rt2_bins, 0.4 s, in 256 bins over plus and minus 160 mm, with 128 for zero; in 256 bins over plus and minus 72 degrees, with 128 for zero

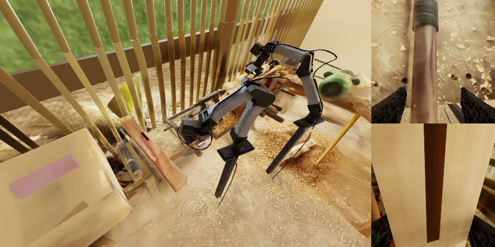R 469 -121 178, 30 9 -95, 90 30 31, 76. L 161 537 53, 56 7 -83, 20 -98 5, 61. Camera -358 780 723, 66 -28 -70, -39 -92 0

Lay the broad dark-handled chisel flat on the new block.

0 128 128 128 128 128 128 158 135 129 118 128 128 128 115
